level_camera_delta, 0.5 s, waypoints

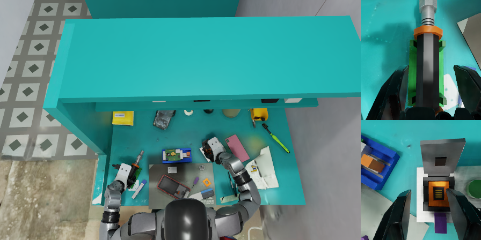R 153 1118 311, -37 81 46, 84 8 54, 37. L -219 1123 199, 24 81 54, 92 0 -39, 48. Camera 1188, 1 92 39, 100 -1 0

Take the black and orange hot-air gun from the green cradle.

R438465451480479550506 L498526499500500501501
